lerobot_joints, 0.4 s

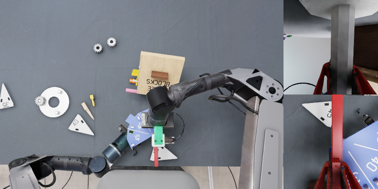R joints 36 163 -57 12 -86 -73, 257 -43 187, -33 2 -94, 1 100 1, 9. L joints 26 141 -43 -52 -54 -65, 263 12 79, 65 -68 -33, 72 69 0, 24. Camera 279 0 995, 11 1 -99, -2 -100 -1
{"right_j1.pos": 36.1, "right_j2.pos": 163.2, "right_j3.pos": -56.8, "right_j4.pos": 11.7, "right_j5.pos": -85.9, "right_j6.pos": -72.7, "right_grip.pos": 9, "left_j1.pos": 26.2, "left_j2.pos": 140.6, "left_j3.pos": -43.0, "left_j4.pos": -51.5, "left_j5.pos": -53.8, "left_j6.pos": -64.8, "left_grip.pos": 24}

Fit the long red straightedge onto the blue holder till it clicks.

{"right_j1.pos": 35.2, "right_j2.pos": 163.1, "right_j3.pos": -57.1, "right_j4.pos": 10.8, "right_j5.pos": -86.1, "right_j6.pos": -73.0, "right_grip.pos": 0, "left_j1.pos": 26.2, "left_j2.pos": 140.6, "left_j3.pos": -43.0, "left_j4.pos": -51.5, "left_j5.pos": -53.8, "left_j6.pos": -64.8, "left_grip.pos": 0}
